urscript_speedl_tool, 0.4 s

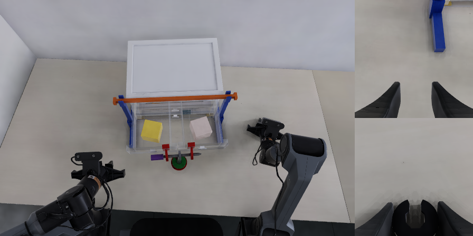R 390 927 399, 24 48 85, 96 1 -27, 44. L -247 780 178, 0 80 60, 100 -2 2, 31. Camera 937, 0 91 41, 100 0 0

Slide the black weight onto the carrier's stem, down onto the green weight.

speedl(in_tool([0.042, -0.010, -0.036, 0.00, -0.01, -0.01]), a=5) # right
rq_move(255) # right
speedl(in_tool([0.000, 0.000, 0.000, 0.00, 0.00, 0.00]), a=5) # left
rq_move(173) # left
